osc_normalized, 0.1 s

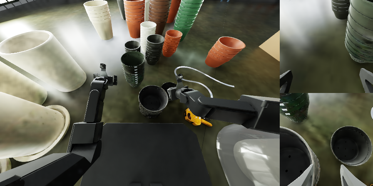R 499 -181 325, 69 15 -71, 23 -97 1, 41. L 612 263 330, 85 7 -52, 0 -99 -14, 99. Base. Camera 218 24 768, 50 1 -86, 1 -100 -1

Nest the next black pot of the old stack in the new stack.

[-0.010, 0.011, 0.001, 0.000, 0.000, 0.000, 0.15, 0.000, 0.000, 0.000, 0.000, 0.000, 0.000, -0.98, 0.000, 0.000, 0.000]
